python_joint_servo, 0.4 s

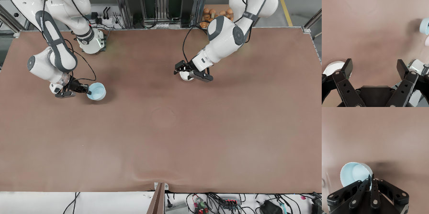R joints 7 3 -5 -149 41 147 -32, 424 -460 93, 1 34 -94, -2 -94 -34, 5. L joints -23 -3 -17 -135 -46 143 -3, 398 120 255, -2 -53 -85, -2 -84 53, 88. Camera 855 32 1036, -33 -3 -94, 0 100 -3
right.servo_j([0.125, 0.057, -0.090, -2.609, 0.711, 2.571, -0.551])
right.gripper.move(0.005)
left.servo_j([-0.397, -0.058, -0.298, -2.358, -0.806, 2.500, -0.056])
left.gripper.move(0.088)

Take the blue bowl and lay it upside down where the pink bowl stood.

right.servo_j([0.182, -0.002, -0.028, -2.623, 0.936, 2.496, -0.608])
right.gripper.move(0.000)
